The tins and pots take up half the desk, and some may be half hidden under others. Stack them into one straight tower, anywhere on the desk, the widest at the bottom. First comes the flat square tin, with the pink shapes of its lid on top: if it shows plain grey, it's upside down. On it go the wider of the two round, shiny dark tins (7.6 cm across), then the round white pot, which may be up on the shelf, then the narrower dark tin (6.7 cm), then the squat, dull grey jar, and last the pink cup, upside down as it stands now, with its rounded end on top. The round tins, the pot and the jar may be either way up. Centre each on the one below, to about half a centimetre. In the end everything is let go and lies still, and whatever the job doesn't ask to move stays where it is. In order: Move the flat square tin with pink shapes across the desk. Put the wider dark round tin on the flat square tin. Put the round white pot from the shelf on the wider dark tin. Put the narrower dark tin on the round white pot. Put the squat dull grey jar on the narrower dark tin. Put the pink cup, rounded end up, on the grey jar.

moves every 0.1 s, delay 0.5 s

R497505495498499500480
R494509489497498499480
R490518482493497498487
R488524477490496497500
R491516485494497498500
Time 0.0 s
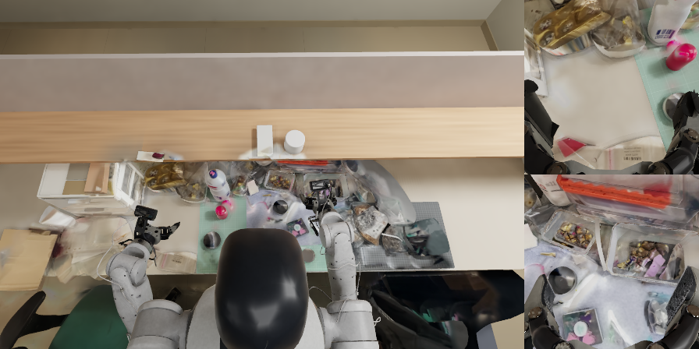C568 R556787351485555582598502517121e577784228 L410783320516557580597503478120e422772199

R491517485493496498500
R490523480489494497500
R490522481489495497500
R490523482489495497500
R488526480488494497500
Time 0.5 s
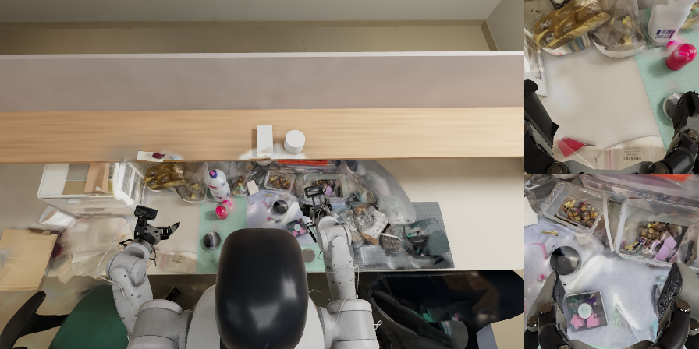C568 R552794344483564575598501521101e578783225 L410783320516557580597503478120e422772199

R490521483490495498500e513497504
R491519484491495498500e515496504
R493520485492496497500
R493519486493496498500
R494516489494497498500
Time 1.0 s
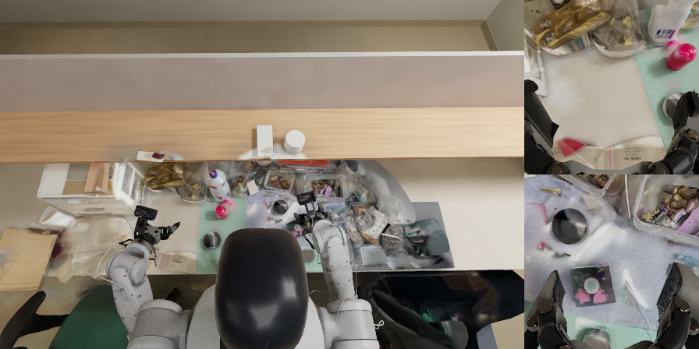C568 R548805334481577561596500529101e579783224 L410783320516557580597503478120e422772199

R496511492495498498500e513496505
R497509495497499499500e515495506
R499508496498498499500
R498509496
R498508496498499499500
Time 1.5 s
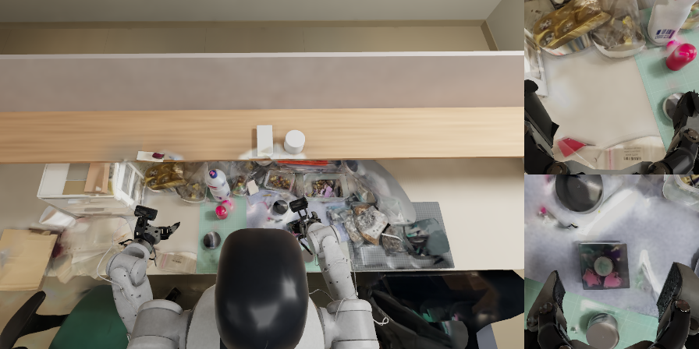C568 R544815326481586547593501536101e583782226 L410783320516557580597503478120e422772199

R498508496e511496505
R498506497498499500500e514495506
R500506497498499499500
R500505498
R500503499
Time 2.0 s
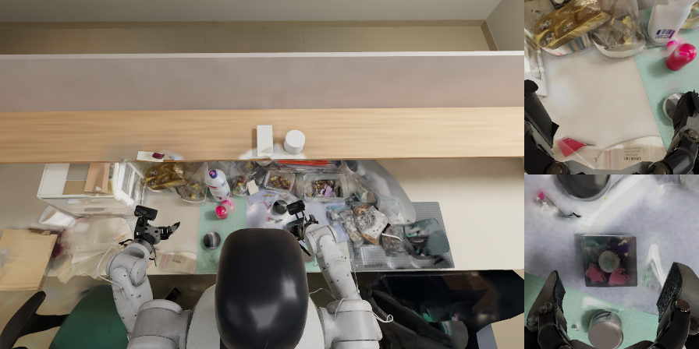C568 R543819324481588543592501538101e587781227 L410783320516557580597503478120e422772199

Re507497503
Re507497503
hold
hold
hold
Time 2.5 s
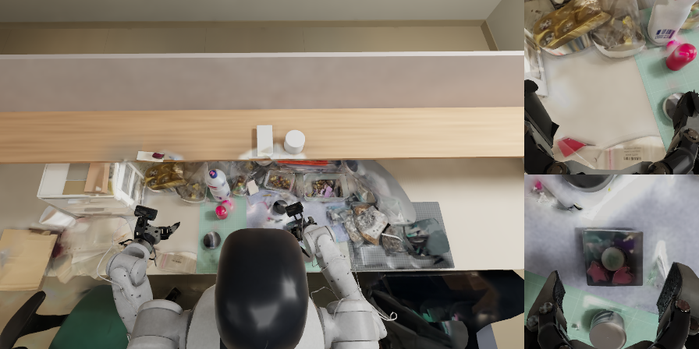C568 R542822322482590540592501539101e590779229 L410783320516557580597503478120e422772199

R500506501
R501512501
R501518500
R499522499499499500500e506497502
R499520499e507497503
R501516500
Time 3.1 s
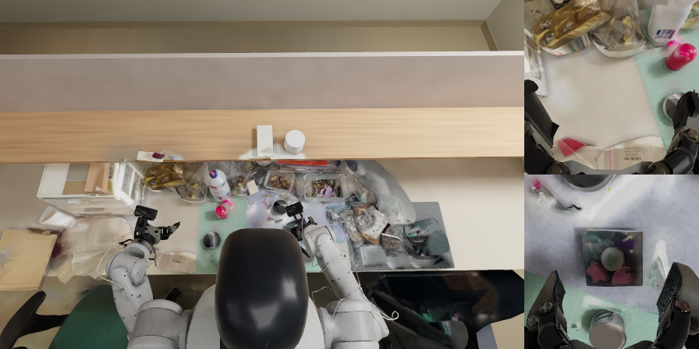C568 R542822322482590540592501539101e591779229 L410783320516557580597503478120e422772199

R500511501
R500509500
R500504500500500500460
R500502500500500500460
R499501499500500500473
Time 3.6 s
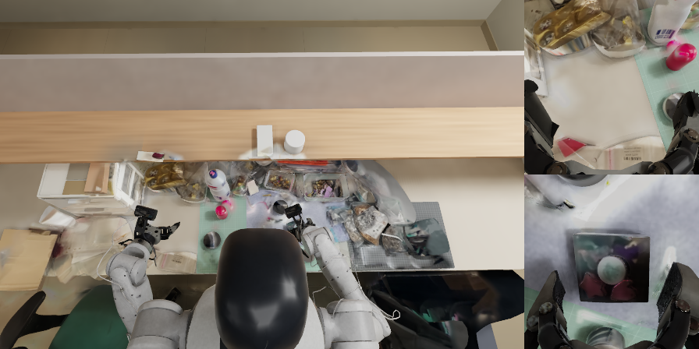C568 R542831323481590540592502540101e593778229 L410783320516557580597503478120e422772199

R499501499500500500479
R499501499500500500479
R499501499500500500479
R499493499 L506504498499501501481
R499485499 L511508496498502501481
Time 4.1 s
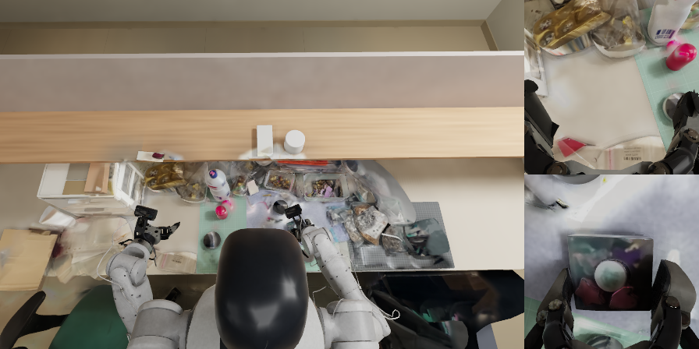C568 R542834323481590540592501540083e592778229 L410783320516557580597503478120e422772199

R489476503500499500490e505498512 L520515493496504501488
R481472507501498500490e502500520 L524520491494505503500
R483479507 L519514493495504502500
R479487507 L518514494495505501500
R471490508500498500490 L521519493493506503500
R463488509500497501490e488503527 L524523491491507504500
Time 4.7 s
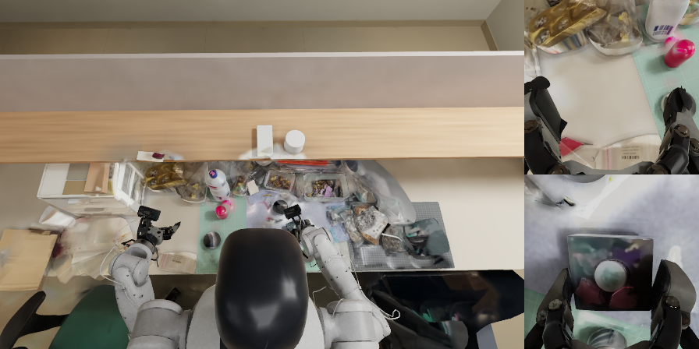C568 R541831322482590539592502540083e592778230 L413785319517559579597504476103e422772199

R478491507e499499520 L516514495495504502500
R478495507501497500490 L515513496495504502500
R472498508 L519519494493506503500
R463497509501497500490 L522521493492508503500
R476498506e492499517 L514513496495505502500
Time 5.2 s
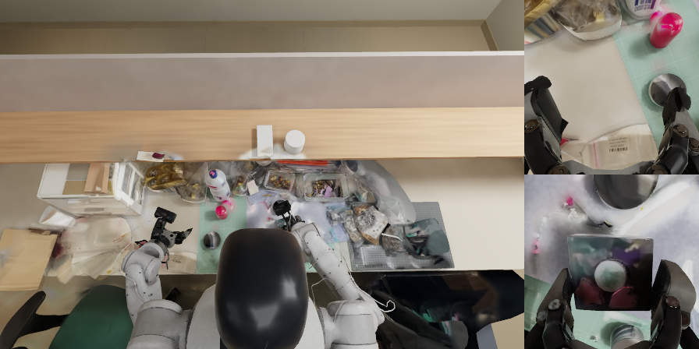C568 R529823324480590538590502543083e588780238 L424794315521569569594505467102e422772198

R478503505e494498516 L514514496495505503500e487498506
R474508508501498500490 L520521493492506504500e484498510
R466510508500497500490 L523524491491507504500
R478512506 L523523493493507503500
R488512504501499500490 L520521494494506503500
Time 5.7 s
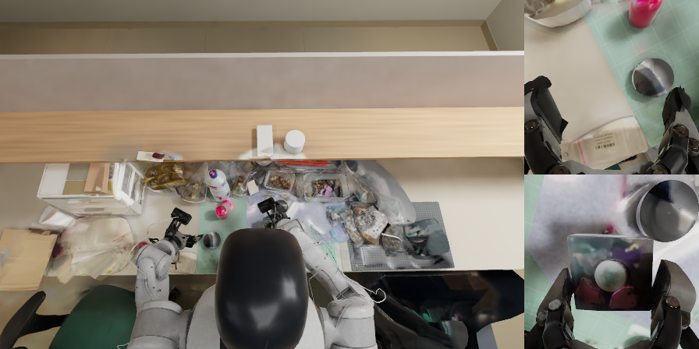C568 R515822326479590538589502546083e581781247 L432802312524577559590504457102e420772201

R496512503e502498504 L516518495494505503500e489500512
R496510501e504498505 L513513496496503502500e486498511
R499506502 L509510497497503502500
R500502502 L507509498498502501500
L504509499498502501500
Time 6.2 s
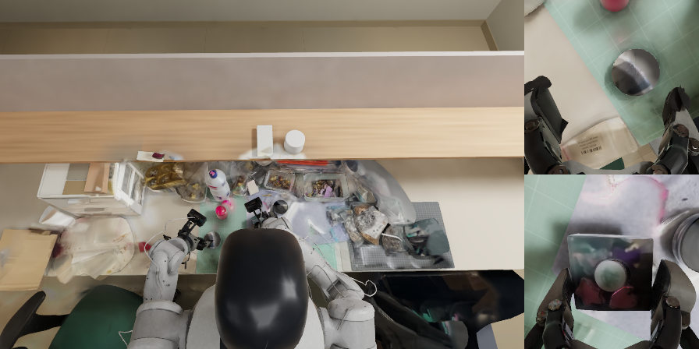C568 R503827328478590537587501549083e575781253 L442813309525585546585503448102e416773205

R500498502 L504508498e490497506
R500498502 L504506499e487496506
Re506496506 L503505499499501501500
Re507496507 L503505499
R502500501 L502505499499501500500
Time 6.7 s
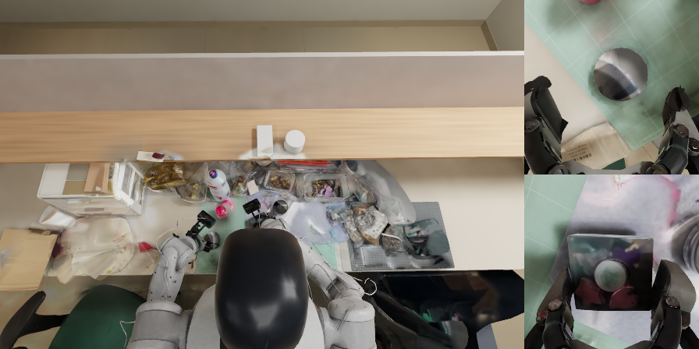C568 R501831328478590537587501549083e575781254 L447819308524589539582502443102e413773209

L503505499e492497506
L502503500e492497506
hold
hold
hold
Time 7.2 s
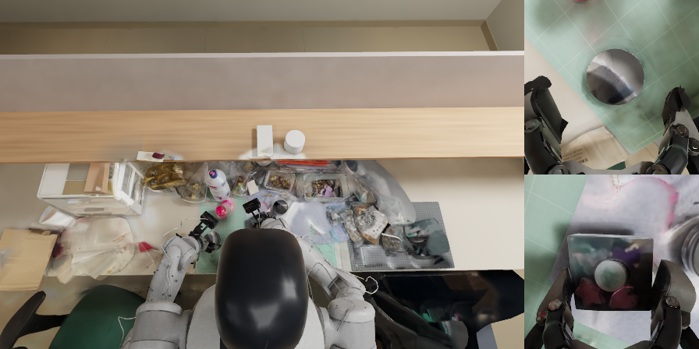C568 R501830329478590538587501549083e576780256 L449821307524590537581502442102e410772211

hold
hold
L501506500
L502512500
R500504499 L502519499
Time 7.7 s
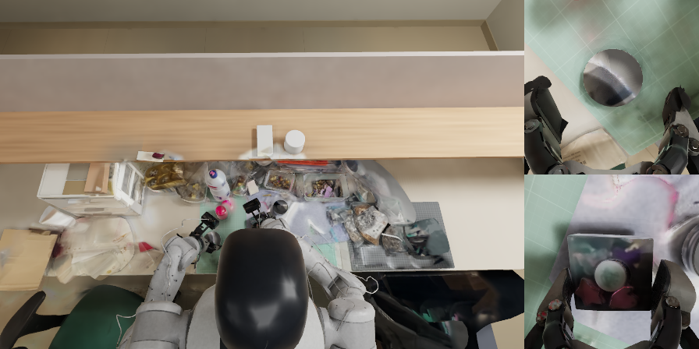C568 R501830329478590538587501549083e577780256 L450822307525590537581501442102e408771211

R500507498 L502522499
R500510497e504498501 L501521499e499500503
R500510498e504498503 L501517499e499500504
R502506500 L500512500
R501505500 L500509500
R501503500499499500517 L500505500499500501460
